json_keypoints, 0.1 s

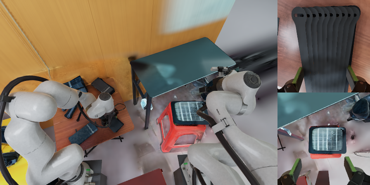R 347 -446 389, 47 2 -88, -1 -100 -2, 91. L 353 189 17, -5 4 -100, 71 -70 -6, 89. Camera -152 -7 1140, 57 -3 -82, -6 -100 -1
{"right": {"points": [290.5, -448.3, 495.2, 346.9, -391.1, 390.3, 346.1, -501.9, 388.0]}, "left": {"points": [358.2, 184.2, 137.2, 391.0, 150.8, 14.1, 314.2, 227.3, 20.8]}}

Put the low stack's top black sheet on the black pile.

{"left": {"points": [358.1, 184.2, 137.2, 387.5, 154.2, 14.4, 317.6, 223.8, 20.4]}}
